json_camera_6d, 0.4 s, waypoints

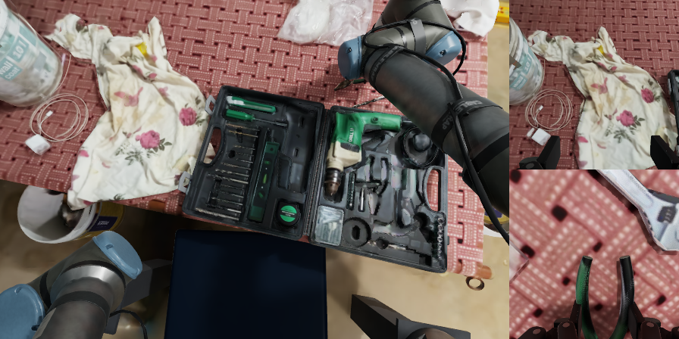R 331 -294 811, 4 23 97, 51 83 -22, 46. L -458 -147 386, 12 -23 97, 99 13 -9, 88. Camera 737, -6 -24 -97
{"right": {"position": [0.331, -0.294, 0.811], "rotation": [0.861, -0.502, 0.084, 0.508, 0.833, -0.221], "gripper": 0.046}, "left": {"position": [-0.458, -0.147, 0.386], "rotation": [0.104, -0.964, -0.244, 0.988, 0.129, -0.089], "gripper": 0.088}}

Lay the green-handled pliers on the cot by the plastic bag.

{"right": {"position": [0.331, -0.292, 0.816], "rotation": [0.862, -0.500, 0.086, 0.506, 0.832, -0.227], "gripper": 0.068}, "left": {"position": [-0.458, -0.147, 0.386], "rotation": [0.104, -0.964, -0.244, 0.988, 0.129, -0.089], "gripper": 0.088}}
